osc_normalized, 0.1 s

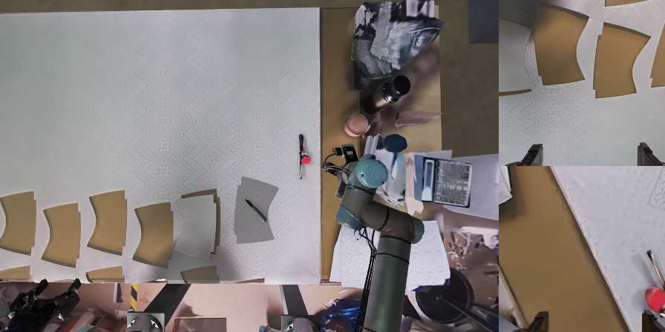R 675 -448 136, 0 0 -100, 43 90 0, 88. L 379 389 424, 48 0 -88, -2 100 -1, 88. Camera 672 -148 1150, 3 3 -100, 0 -100 -3

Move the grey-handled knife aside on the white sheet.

[-0.050, 0.121, -0.026, 0.000, 0.000, 0.187, -1.00, 0.000, 0.000, 0.000, 0.000, 0.000, 0.000, -1.00]
